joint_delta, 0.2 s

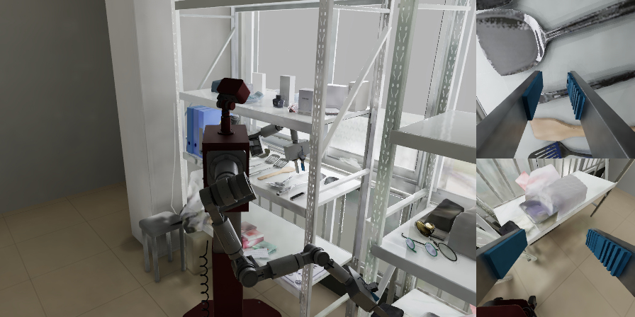R joints 113 -87 73 76 -7 -53 -159, 516 -390 -106, 74 -3 -67, -2 -100 2, 74. L joints 25 45 -50 -83 -64 106 42, 406 515 56, 20 -5 -98, -89 -42 -16, 30. Torso joints 206. Base. Head 50 46. Camera -23 -1387 825, 4 94 -34, 100 -4 0

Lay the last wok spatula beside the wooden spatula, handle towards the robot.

L510483538413541496595499 B500500500 E500500
